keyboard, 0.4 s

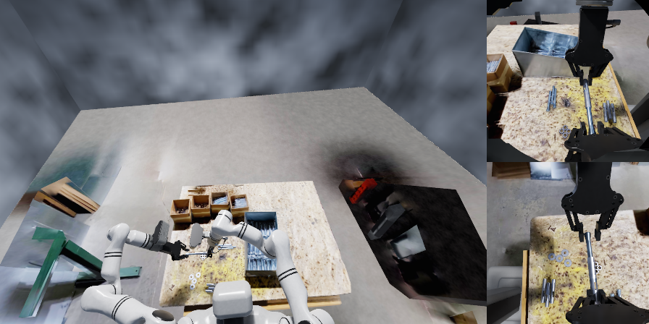R -167 1023 371, -28 96 -1, -3 0 100, 14. L -272 1024 367, 66 75 4, 6 0 -100, 25. Camera 1224, 0 72 69, 100 0 0

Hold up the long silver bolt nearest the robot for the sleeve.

R> x14 L> a4 f2 s1
